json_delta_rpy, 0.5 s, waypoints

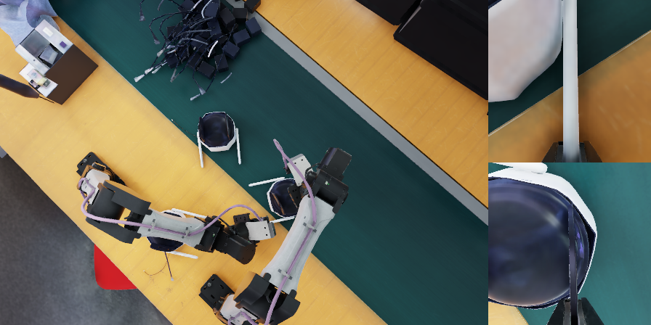R 398 -204 136, 1 1 -100, 94 -35 0, 3. L 243 -190 20, 60 -38 -71, -56 -83 -2, 7. Camera 277 -105 983, 7 10 -99, 68 -73 -2

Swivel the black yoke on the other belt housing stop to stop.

{"right": {"position": {"x": -27.5, "y": -22.4, "z": -6.8}, "rotation": {"roll": 0.4, "pitch": 0.0, "yaw": -61.2}, "grip": 0.00}, "left": {"position": {"x": 6.5, "y": 40.1, "z": 2.9}, "rotation": {"roll": 0.4, "pitch": 1.0, "yaw": -20.5}, "grip": 0.05}}
